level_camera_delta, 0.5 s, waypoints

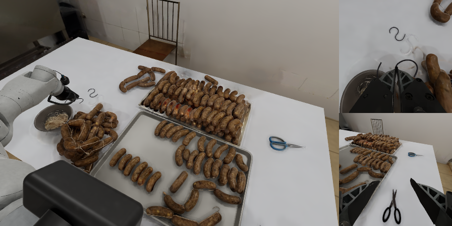R 356 602 32, 7 57 82, 100 -2 -7, 82. L -540 682 667, -4 91 42, 98 12 -16, 3. Camera 787, 0 77 64, 100 0 0

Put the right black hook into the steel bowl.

L415509424481448486497
